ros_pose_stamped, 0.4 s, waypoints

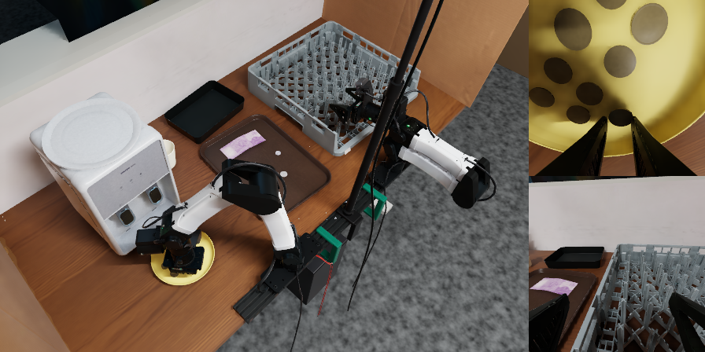R 242 -233 188, 99 11 -8, 11 -99 -2, 93. L 191 474 25, -1 1 -100, -76 -65 0, 22. Camera -302 672 1134, 42 -42 -80, -70 -71 1
right_pose: {position: {x: 0.2419, y: -0.2334, z: 0.1878}, orientation: {x: -0.735, y: -0.035, z: -0.676, w: 0.043}}
right_gripper: {position: 0.0934}
left_pose: {position: {x: 0.1913, y: 0.4743, z: 0.0253}, orientation: {x: -0.909, y: 0.417, z: 0.007, w: 0.001}}
left_gripper: {position: 0.0224}

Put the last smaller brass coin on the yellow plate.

right_pose: {position: {x: 0.2419, y: -0.2331, z: 0.1884}, orientation: {x: -0.734, y: -0.035, z: -0.677, w: 0.043}}
left_pose: {position: {x: 0.1878, y: 0.4710, z: 0.0192}, orientation: {x: -0.911, y: 0.413, z: 0.007, w: -0.006}}
left_gripper: {position: 0.0374}
